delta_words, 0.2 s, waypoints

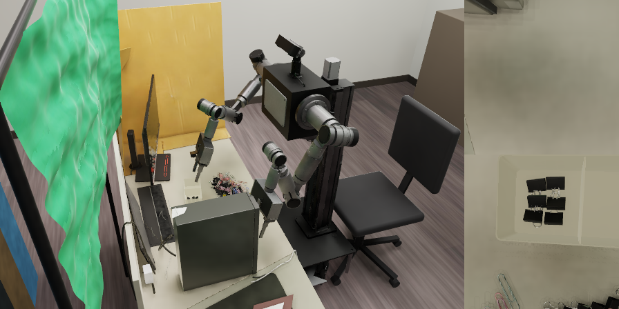R -165 1128 1491, -32 93 -19, -18 13 97, 89. L 94 1145 1176, -24 96 -10, -36 1 93, 92. Camera 1274, 0 56 83, 100 0 0

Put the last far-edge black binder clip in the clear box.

R right 4 down 1 away 2 tipaway 0 open 2 L right 0 tipaway 0
